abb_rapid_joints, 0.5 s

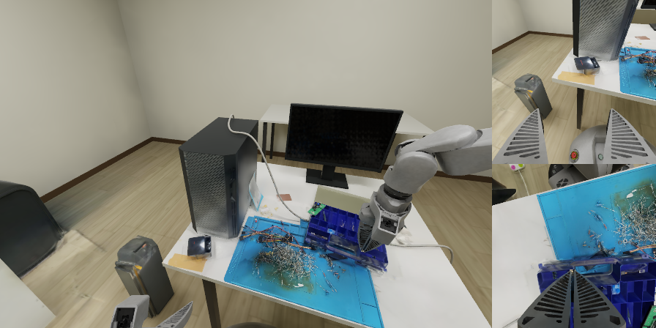R joints 62 -68 -159 -111 -15 18 51, 303 -351 100, 11 -3 -99, 52 85 4, 1. L joints 143 0 1 -158 1 35 1, 147 233 67, 76 2 -65, 2 -100 -1, 119. Base. Camera -115 24 641, 87 0 -50, 0 -100 0
T_ROB_R: MoveAbsJ [61.9,-67.6,-159.1,-111.2,-15.3,17.6,51.0], vmax, fine, tool0;
T_ROB_R: g_MoveTo 1.1;
T_ROB_L: MoveAbsJ [142.9,-0.4,1.0,-157.7,1.0,35.1,1.2], vmax, fine, tool0;
T_ROB_L: g_MoveTo 118.8;
Set_base [0.0,0.0,0.0];

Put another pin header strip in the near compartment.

T_ROB_R: MoveAbsJ [61.6,-70.1,-157.5,-104.6,-20.1,30.2,48.3], vmax, fine, tool0;
T_ROB_R: g_MoveTo 0.0;
